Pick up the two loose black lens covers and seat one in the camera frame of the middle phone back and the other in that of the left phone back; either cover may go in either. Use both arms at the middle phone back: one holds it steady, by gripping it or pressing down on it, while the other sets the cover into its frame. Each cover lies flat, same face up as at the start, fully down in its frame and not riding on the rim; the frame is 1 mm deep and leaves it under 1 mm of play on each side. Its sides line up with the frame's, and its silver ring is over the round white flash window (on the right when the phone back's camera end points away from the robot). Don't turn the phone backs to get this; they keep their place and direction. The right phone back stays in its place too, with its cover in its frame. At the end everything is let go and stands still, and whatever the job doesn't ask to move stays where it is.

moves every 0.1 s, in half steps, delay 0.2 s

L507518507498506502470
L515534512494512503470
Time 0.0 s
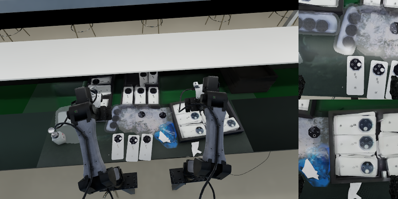C556 R556678359497589545599498512094 L432675349496588547600501507094

L531566530489524507484
L545582545488534513500
L561596567486540515500
L567600582488540517500
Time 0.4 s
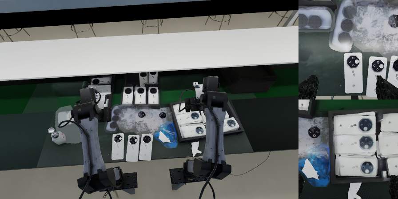C556 R556678359497589545599498512094 L437685351501592540600501497064

L572598593490540517500
L574596593492538517500
L576592595492538517500
L578592593492538517500
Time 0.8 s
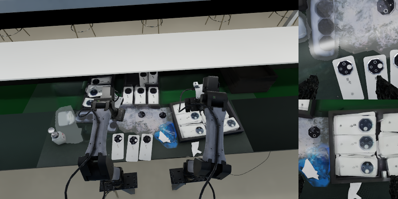C556 R556678359497589545599498512094 L452703363503596529596504474064

L580592594490540517500
L581584598492540515500
L574570595496542514500
L565566584494542513500
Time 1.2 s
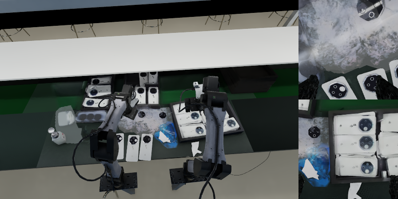C556 R556678359497589545599498512094 L467722375501599516588506454064

L547558564490544513500
L535552550488544513500
L519544528488538513500
L512538515488534513500
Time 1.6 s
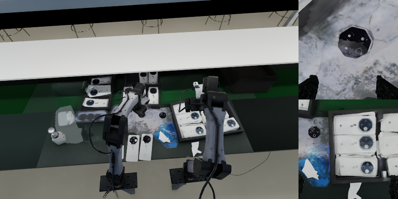C556 R556678359497589545599498512094 L478734387500599512577508436064

L506532505491524509500
L502528502493516507500
L498518500493510505500
L498512500495506506500
